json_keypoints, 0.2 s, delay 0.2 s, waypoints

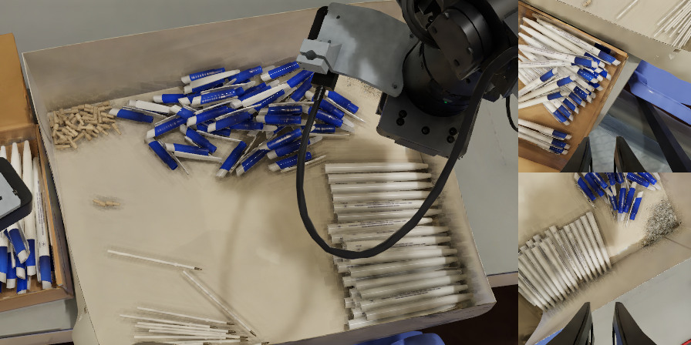R 346 -199 197, 13 7 -99, 86 -50 8, 16. L 300 185 194, 11 -14 -98, -89 -45 -4, 17. Camera 122 -28 856, 29 -6 -96, -20 -98 0
{"right": {"points": [330.4, -206.7, 315.3, 330.5, -189.6, 195.2, 361.5, -207.6, 198.0]}, "left": {"points": [286.2, 202.0, 312.0, 282.9, 176.8, 193.3, 316.2, 193.5, 194.7]}}

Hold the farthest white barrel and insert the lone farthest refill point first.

{"right": {"points": [365.6, -176.2, 222.5, 352.5, -172.3, 102.1, 386.2, -178.7, 103.1]}, "left": {"points": [325.5, 81.6, 258.0, 302.8, 79.2, 138.8, 338.5, 70.6, 137.8]}}
